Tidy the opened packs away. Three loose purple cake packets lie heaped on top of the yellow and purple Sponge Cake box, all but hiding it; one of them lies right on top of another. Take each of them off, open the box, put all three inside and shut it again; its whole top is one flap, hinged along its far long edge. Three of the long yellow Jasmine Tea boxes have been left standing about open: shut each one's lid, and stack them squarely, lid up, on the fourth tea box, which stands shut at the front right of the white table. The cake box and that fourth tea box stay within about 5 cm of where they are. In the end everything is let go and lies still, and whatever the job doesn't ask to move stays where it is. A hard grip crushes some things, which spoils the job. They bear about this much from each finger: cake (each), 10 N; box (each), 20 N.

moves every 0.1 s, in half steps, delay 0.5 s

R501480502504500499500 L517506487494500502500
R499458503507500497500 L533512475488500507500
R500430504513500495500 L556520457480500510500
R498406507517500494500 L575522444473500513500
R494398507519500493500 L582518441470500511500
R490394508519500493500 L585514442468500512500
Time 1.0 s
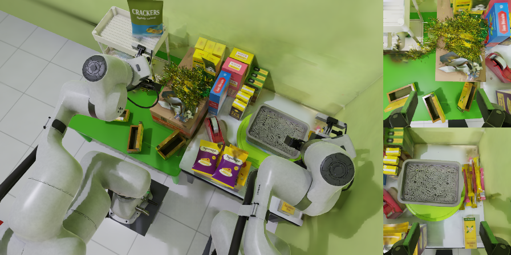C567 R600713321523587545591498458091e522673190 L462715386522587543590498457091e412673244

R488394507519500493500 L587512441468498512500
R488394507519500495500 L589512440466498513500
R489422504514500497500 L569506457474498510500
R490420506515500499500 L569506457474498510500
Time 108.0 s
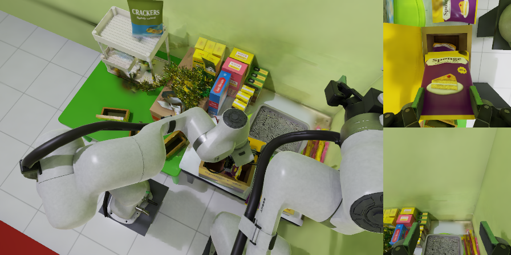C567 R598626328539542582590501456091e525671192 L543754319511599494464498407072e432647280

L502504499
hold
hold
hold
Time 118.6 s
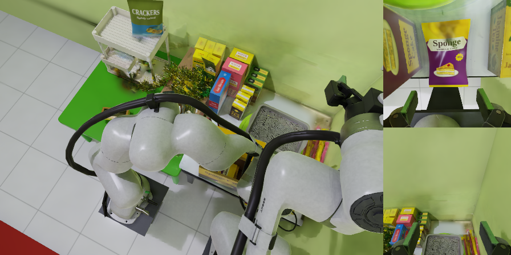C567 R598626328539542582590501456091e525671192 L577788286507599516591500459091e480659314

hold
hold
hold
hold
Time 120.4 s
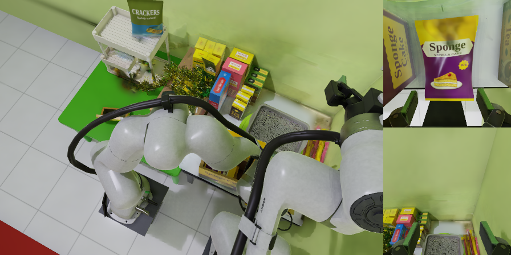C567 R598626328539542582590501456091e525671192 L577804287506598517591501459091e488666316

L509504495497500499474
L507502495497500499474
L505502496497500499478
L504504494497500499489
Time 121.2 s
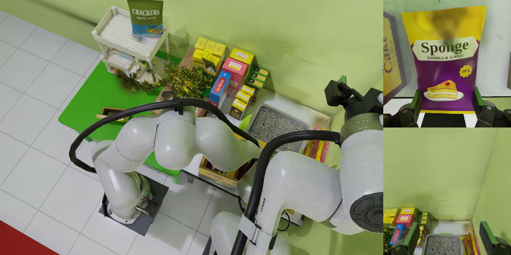C567 R598626328539542582590501456091e525671192 L578810286506598516591501459066e492670317

hold
hold
hold
hold
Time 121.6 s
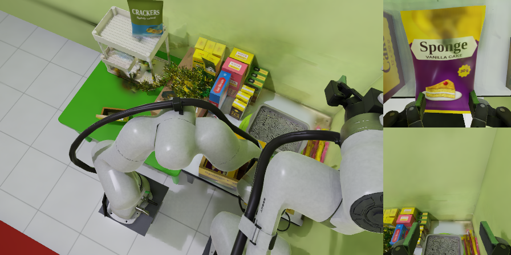C567 R598626328539542582590501456091e525671192 L578810286507599516591500459065e493670317

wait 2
L503482501
L505464502
L506444504
L504426505
L502400512
L500382522
L499370526505504507500
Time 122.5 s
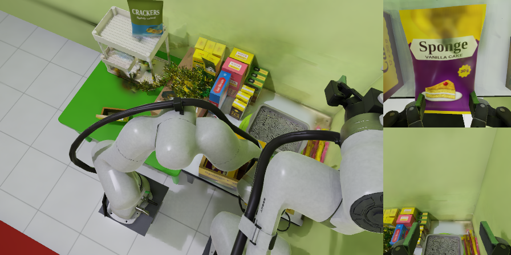C567 R598626328539542582590501456091e525671192 L579810286507599515591500459065e492670317

L495364527505506507500
L490354523503514507500
L484346521502522510500
L479338519500530511500
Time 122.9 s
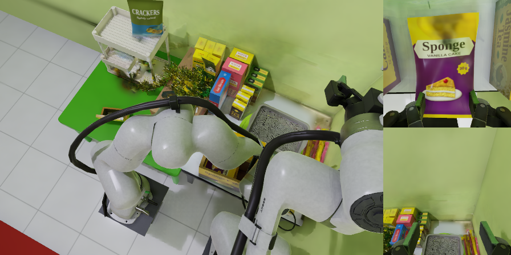C567 R598626328539542582590501456091e525671192 L583801286509599513592497460065e489667317

L474332516498536511500
L472330515496540512500
L469332514496544512500
L458350518497550514500
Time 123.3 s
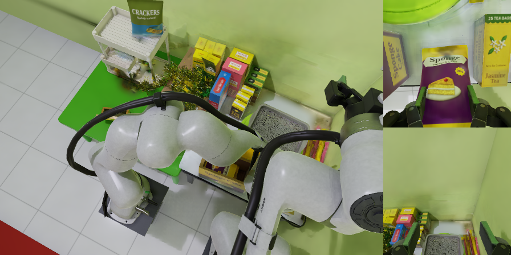C567 R598626328539542582590501456091e525671192 L586782288510599513590497457065e480660315

L446370521498554516500
L431408526498556516500
L420438531498558518500
L408468535498558518500
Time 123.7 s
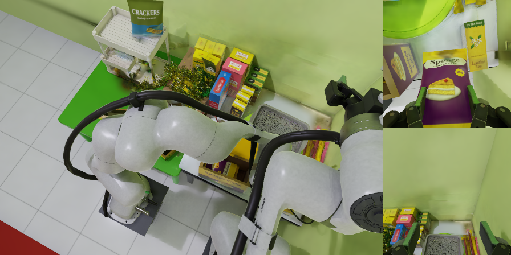C567 R598626328539542582590501456091e525671192 L587760290510599509583497444065e471654312

L401488538500558517500
L395502540500558517500
L392508543500558517500
L392508543500558517500
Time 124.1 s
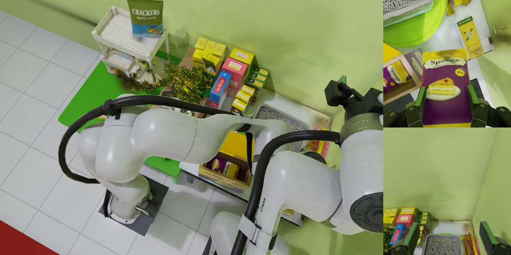C567 R598626328539542582590501456091e525671192 L584742294508600505566498425065e462649305

L394508541499558515500
L394508536499558515500
L394508532497558514500
L396506529497558514500
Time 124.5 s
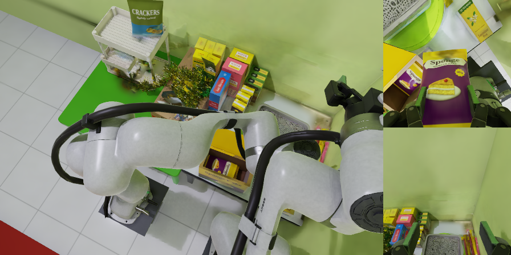C567 R598626328539542582590501456091e525671192 L575739300503600503543501410065e455647297

L399506526495556515500
L417506512496542512500
L424506508494536511500
L429506504494534511500
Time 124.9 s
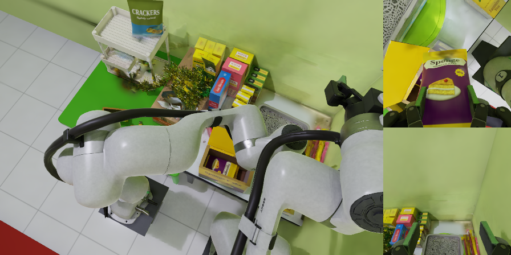C567 R598626328539542582590501456091e525671192 L564739309498600504516504401065e449646291

L430506503494532511500
L436506501494528511500
L441506497493524509500
L445506495493522509500
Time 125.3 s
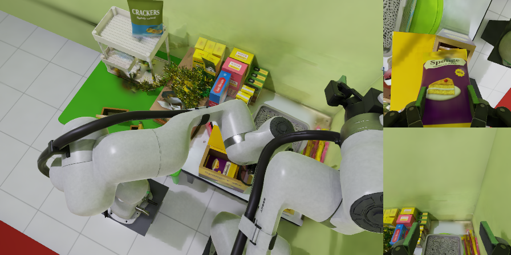C567 R598626328539542582590501456091e525671192 L554740316494600506490505401065e443646287

L448504492493520509500
L450504491495518508500
L451504491494518507500
L452504493494516507500
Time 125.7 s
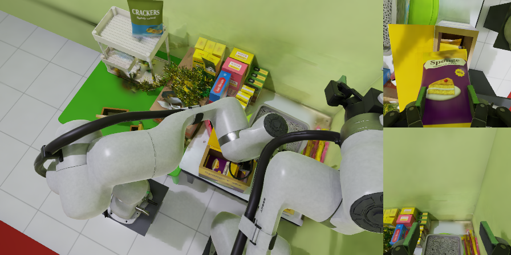C567 R598626328539542582590501456091e525671192 L549740319492599506477504403065e441646285

L455504489494512507500
L461504487494508507500
L466504483494506507500
L468504482494506507500
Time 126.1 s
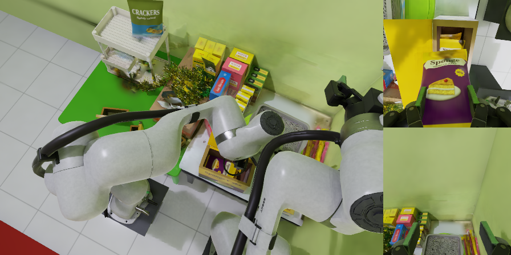C567 R598626328539542582590501456091e525671192 L546741321491599506469503405065e439646284

L469504482494506507500
L469504482494506507500
L475502484495504504500
L482500487
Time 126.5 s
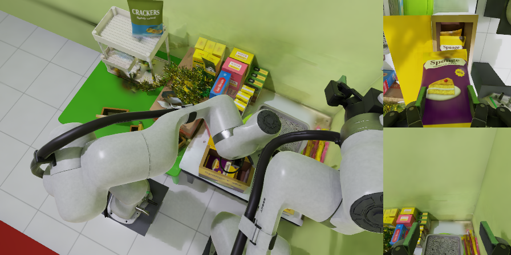C567 R598626328539542582590501456091e525671192 L544741322491599507467503406065e438647284

L489500494
L497500497
hold
hold
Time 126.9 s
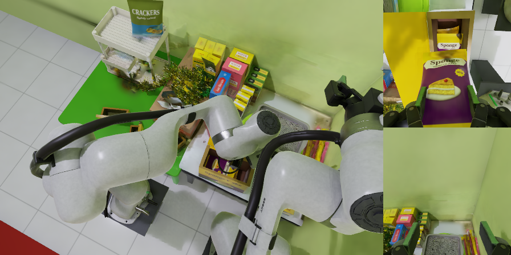C567 R598626328539542582590501456091e525671192 L542741321489599506465501406065e438647283

L504502500
L504502500
L504502500
L504502500
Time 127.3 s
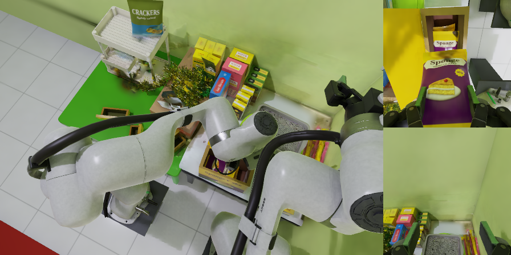C567 R598626328539542582590501456091e525671192 L540741320488599505464500407065e436647281

L504502500
L504502500
L504502500
hold
L504498500
L504498500
L504496500
L504496500
L504500500497500493500
L506504500495500487500
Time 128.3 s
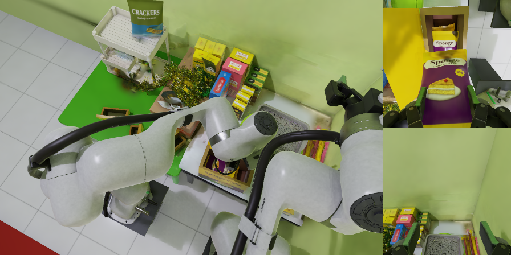C567 R598626328539542582590501456091e525671192 L540741319488599504464500407065e436647282

L506512500490500474500
L503522501488500464500
L494526502488500457500
L488528502489500455500
L484522502494500462500
L481518501497500469500
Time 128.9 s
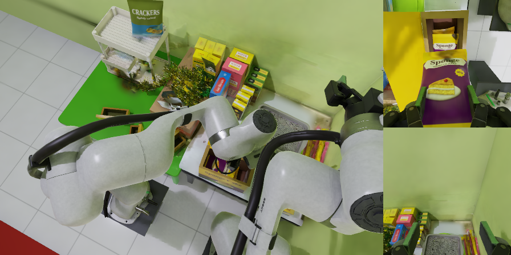C567 R598626328539542582590501456091e525671192 L542741319491600502464499407065e436647282

L481512501500500478500
L484508502503500486500
L485518501503502492500
L488528502505502496500
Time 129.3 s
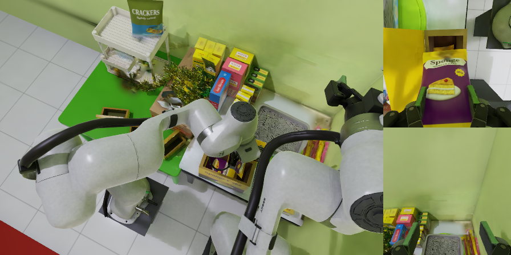C567 R598626328539542582590501456091e525671192 L545744319513599491465496407065e430648280

L490534502
L492538501
L494530500
L496528500
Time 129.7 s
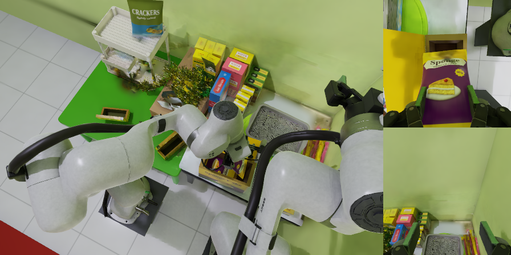C567 R598626328539542582590501456091e525671192 L544746319520597490465498406065e426648279

L496528500
L496526500
L496528500
L496528500
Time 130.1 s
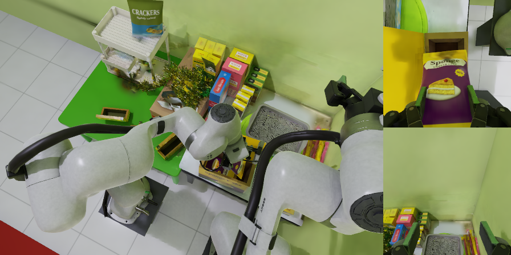C567 R598626328539542582590501456091e525671192 L543749319521597491464499407065e425648279

L496528500
L496522500
L497518499
L497512499
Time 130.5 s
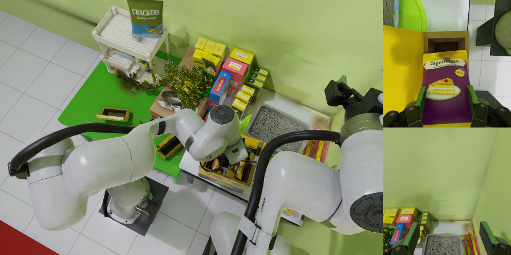C567 R598626328539542582590501456091e525671192 L543751319521597491464499407065e426648280

L497510499
L496510500
L496510500
L495508498
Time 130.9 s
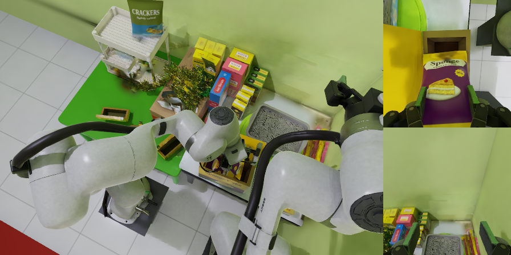C567 R598626328539542582590501456091e525671192 L543753319521597490464498407065e427648280

L496506500
L496502500
hold
L498496501
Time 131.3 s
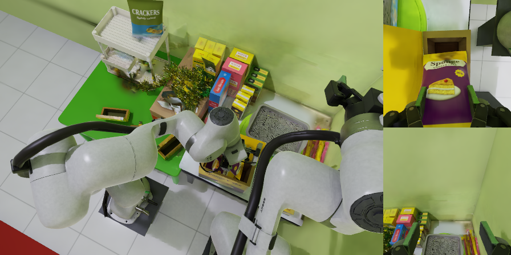C567 R598626328539542582590501456091e525671192 L543754319521597491464499407065e427648281

L498496501
L498496501
hold
hold
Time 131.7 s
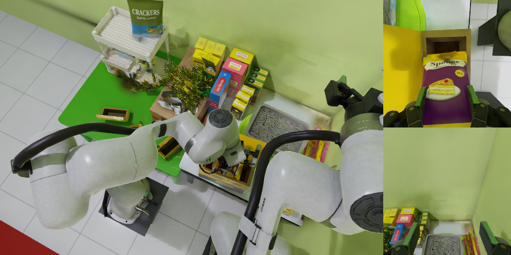C567 R598626328539542582590501456091e525671192 L543756319522597491464500407065e427648280

hold
hold
hold
L502516499
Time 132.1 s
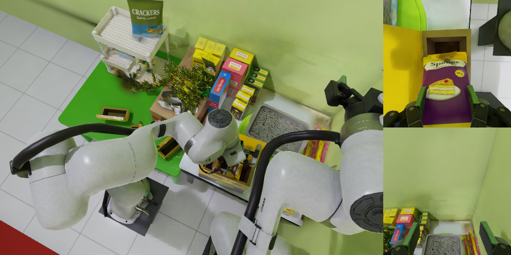C567 R598626328539542582590501456091e525671192 L543755319522597492464500407065e427648280

L502532499
L504550499
L506562500
L510564498
L512564498
L512554498
L511546496
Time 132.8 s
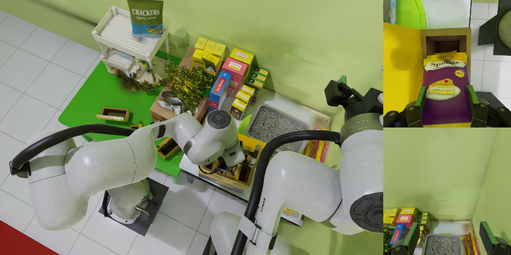C567 R598626328539542582590501456091e525671192 L542757319522597492464501407065e428648280

L504536499
L498530501
L491524504
L485520506
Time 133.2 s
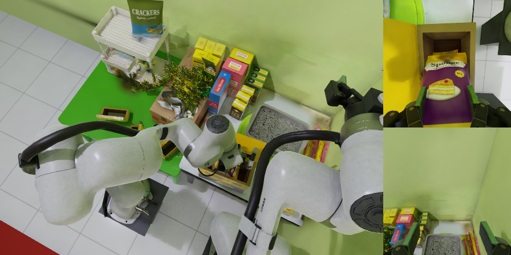C567 R598626328539542582590501456091e525671192 L542766319522597493464501407065e431647283

L484518508
L480516510
L485512506
L491508504
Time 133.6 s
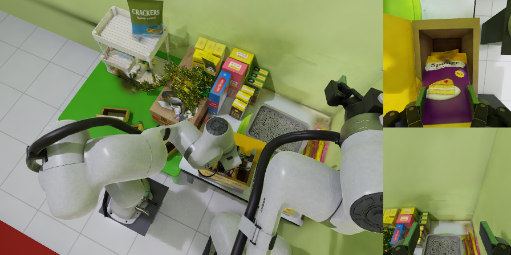C567 R598626328539542582590501456091e525671192 L541770319521597492464500407065e434646285

L497502499499500498526
L499500498499500498526
L502500499499500498523
L502498499499500498513
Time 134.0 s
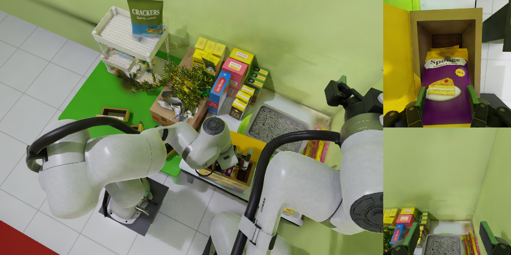C567 R598626328539542582590501456091e525671192 L539772321521597492464500407065e434646286

hold
hold
hold
hold
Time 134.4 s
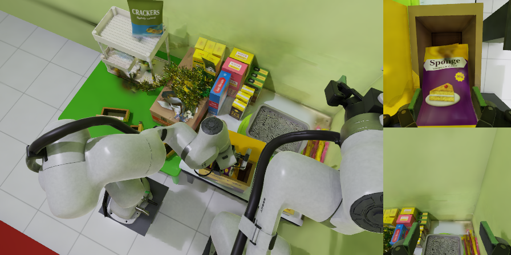C567 R598626328539542582590501456091e525671192 L538773321521597492464500407088e434646286

hold
hold
hold
hold
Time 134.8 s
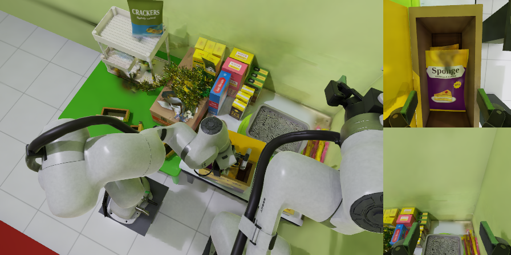C567 R598626328539542582590501456091e525671192 L538773321522597491464500407091e433646286

L496480501
L494460502
L479440512499500496460
L461428517495502493460
L440438529493502488460
L422456536491502482460
L410474539490502480460
L407486542490502478460
L409488541489502476460
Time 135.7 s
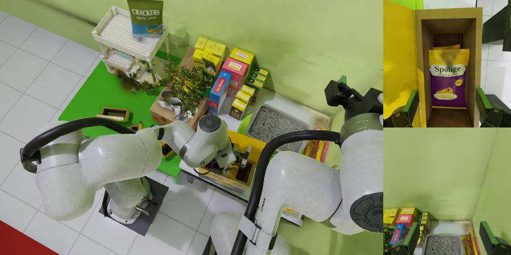C567 R598626328539542582590501456091e525671192 L538768322524597492465501406082e430647284

L415488541489502476466
L434496551488502475476e461516487
L451504563487502473487e492498514
L468508557488502479500
